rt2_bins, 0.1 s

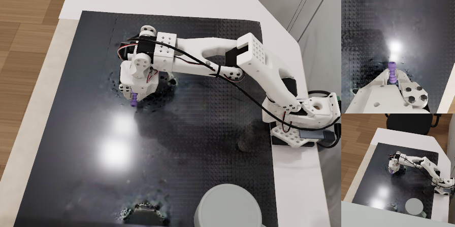R 308 -15 47, 24 -1 -97, 97 6 24, 7. Camera 210 260 526, 3 -45 -89, -100 -6 0

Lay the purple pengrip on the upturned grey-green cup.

0 128 128 128 128 125 128 251
